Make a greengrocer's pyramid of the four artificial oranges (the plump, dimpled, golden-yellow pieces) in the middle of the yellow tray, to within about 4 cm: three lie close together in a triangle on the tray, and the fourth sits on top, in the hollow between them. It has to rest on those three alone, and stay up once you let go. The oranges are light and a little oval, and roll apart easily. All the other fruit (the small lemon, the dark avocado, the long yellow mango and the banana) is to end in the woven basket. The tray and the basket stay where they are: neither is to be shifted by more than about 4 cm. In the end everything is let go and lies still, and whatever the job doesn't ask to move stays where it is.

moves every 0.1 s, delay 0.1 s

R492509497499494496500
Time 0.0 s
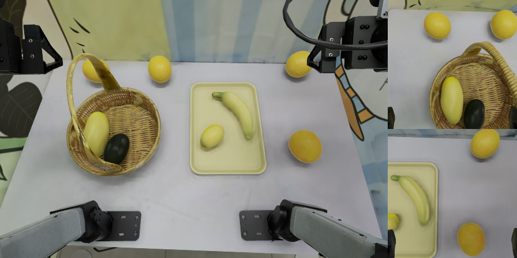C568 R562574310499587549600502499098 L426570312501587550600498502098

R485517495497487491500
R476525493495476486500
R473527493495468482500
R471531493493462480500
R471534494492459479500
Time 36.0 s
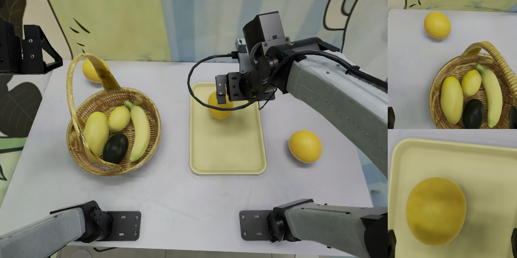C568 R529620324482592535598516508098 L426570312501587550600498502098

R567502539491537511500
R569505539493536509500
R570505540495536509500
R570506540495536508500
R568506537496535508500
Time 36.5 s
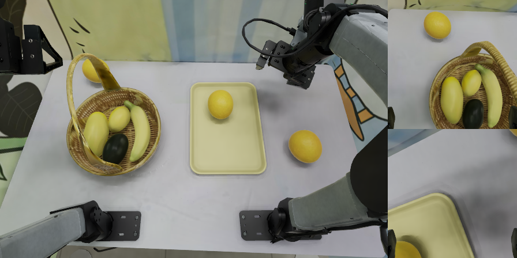C568 R556619341490593535587525458098 L426570312501587550600498502098

R565505535496534507500
R557503529497531505500
R552502526498528504500
R539506521499521503500
R530511519500516502500
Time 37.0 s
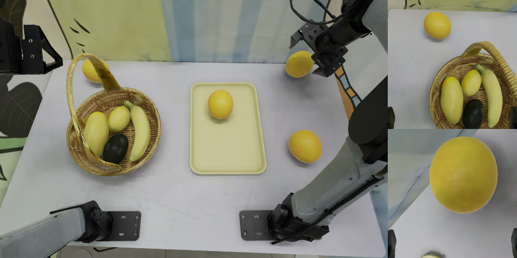C568 R579620355497593536562530427098 L426570312501587550600498502098

R514511509499508502500
R503508503498503502500
R501504501
R502503501
R502503501
R502503501
R502503501
R502503501
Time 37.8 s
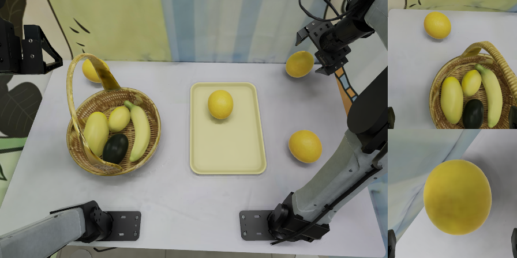C568 R582621358498594535556530423098 L426570312501587550600498502098

R502504501
R502504500
R502503500
R502502500
R502501500
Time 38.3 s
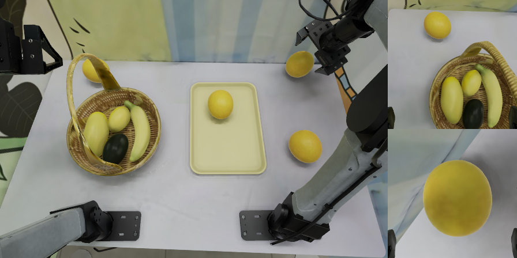C568 R582622359498594535555530422098 L426570312501587550600498502098

R502502500
R502502500
R502502499
R502502500
R502502499
R502501499
R502502499
R502502500
R502502500
R502501500
R502502499
R502502499
R502502499
R502502499
R502516505499501499500
R503530512498502498500
R502543514497502498500
R500549511495501498500
R498540506496501499500
R495534502496500499500
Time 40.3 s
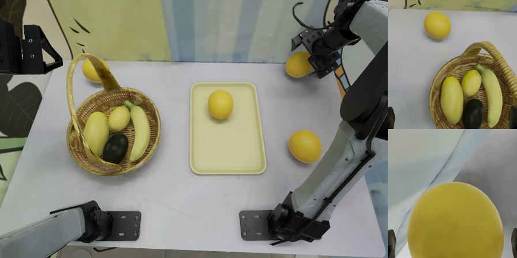C568 R585636364500594533553528420098 L426570312501587550600498502098

R495520500
R495512497498499500500
R495508496498499500495
R495507496498499500495
R495506496499499500492
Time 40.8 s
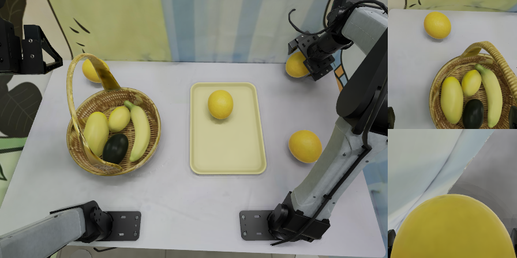C568 R585638365500594533553528420094 L426570312501587550600498502098

R495507496499499500492
R495507496498499500492
R495507495498499500492
R495507495498499500492
R495507495498499500492
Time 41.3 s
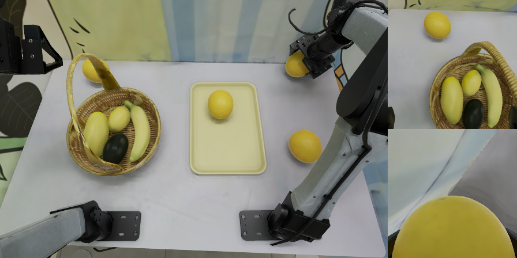C568 R585638365500594534553528420080 L426570312501587550600498502098

R495507495498499500492
R495507495498499500492
R495507495498499500492
R495507495498499500495
R495507495498499500506
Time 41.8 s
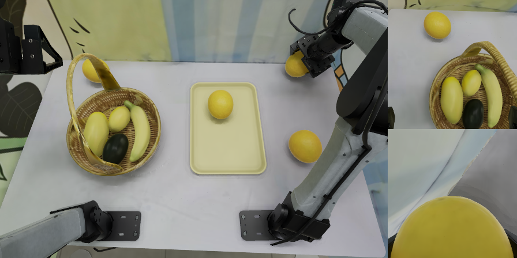C568 R585638365500594534553528420076 L426570312501587550600498502098

R497488494500499499500
R498469493501498499500
R488468481499493499500
R479467476500489498500
R465470467502476494500
